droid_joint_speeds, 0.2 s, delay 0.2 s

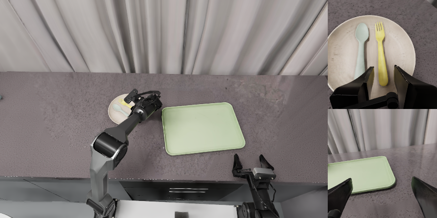R joints 5 -3 3 -5 9 12, 188 -284 92, 99 6 -9, 5 -99 -10, 100. L joints -27 111 -90 38 66 -95, 434 204 56, 42 42 -80, 78 -62 8, 34. Camera -125 47 878, 56 3 -83, 5 -100 0

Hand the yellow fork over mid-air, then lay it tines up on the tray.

[0.00, 0.00, 0.00, 0.00, 0.00, 0.00, 0.00, 0.01, 0.09, 0.08, 0.03, -0.11, -0.14, 0.66]
